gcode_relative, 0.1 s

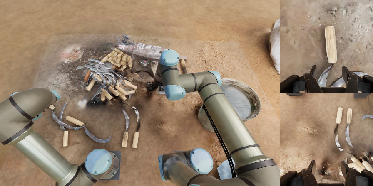R 363 -52 464, 10 7 -99, 1 100 7, 58. L 429 801 128, 27 5 -96, 73 -66 17, 58. Camera -87 48 1197, 52 0 -86, -1 -100 0

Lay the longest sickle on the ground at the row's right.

T1 G91 G1 X0.0 Y0.0 Z0.0 A0.0 B0.0 C0.0 S58.4
T2 G91 G1 X-14.5 Y-9.9 Z12.8 A1.0 B1.4 C-1.9 S57.7
